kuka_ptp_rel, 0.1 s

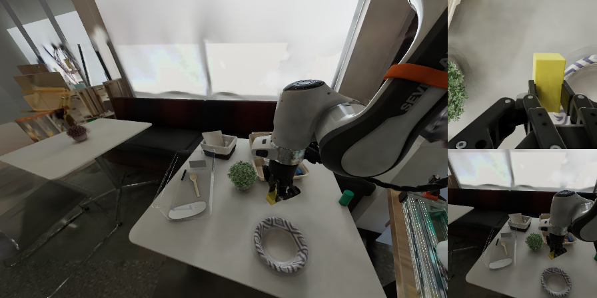R joints -5 13 11 -151 -15 166 -44, 426 66 112, 4 -2 -100, -90 43 -5, 29. Camera 334 401 518, 56 -62 -56, -77 -63 -7

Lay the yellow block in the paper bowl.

PTP_REL {A1 4.38, A2 1.38, A3 -2.23, A4 -0.18, A5 -4.85, A6 1.70, A7 4.53}
GRIP(0.1)
